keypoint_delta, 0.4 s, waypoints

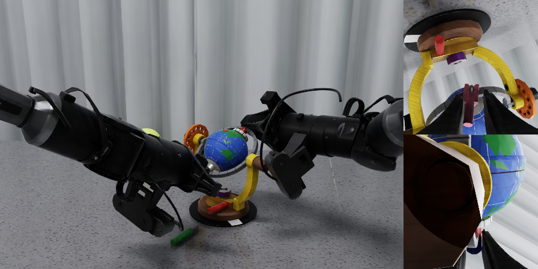R 85 246 775, -65 12 75, -46 -84 -27, 13. L -6 296 697, 42 46 78, -76 -29 58, 17. Camera 391, 0 32 95, 100 0 0

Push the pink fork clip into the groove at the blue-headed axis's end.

R500500500498496499502504501 L495491487498498501504500496
